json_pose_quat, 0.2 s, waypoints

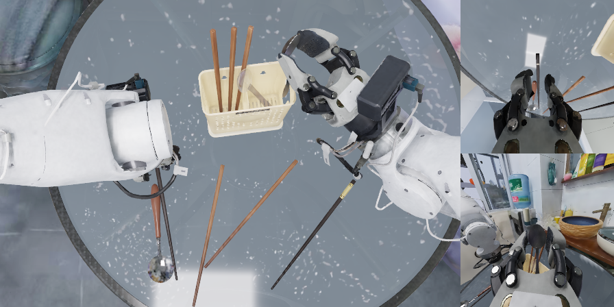R 500 -23 316, 53 79 31, 84 -53 -7, 37. L 389 177 41, 7 1 -100, 29 -96 1, 23. Camera 212 30 943, 22 2 -97, 10 -100 0
{"right": {"position": [0.500, -0.023, 0.316], "rotation": [0.407, -0.528, -0.259, -0.699], "gripper": 0.037}, "left": {"position": [0.389, 0.177, 0.041], "rotation": [0.002, -0.988, -0.148, -0.035], "gripper": 0.023}}

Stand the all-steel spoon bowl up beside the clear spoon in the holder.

{"right": {"position": [0.501, -0.023, 0.314], "rotation": [0.411, -0.520, -0.262, -0.702], "gripper": 0.000}, "left": {"position": [0.388, 0.176, 0.037], "rotation": [0.002, -0.988, -0.154, -0.025], "gripper": 0.024}}
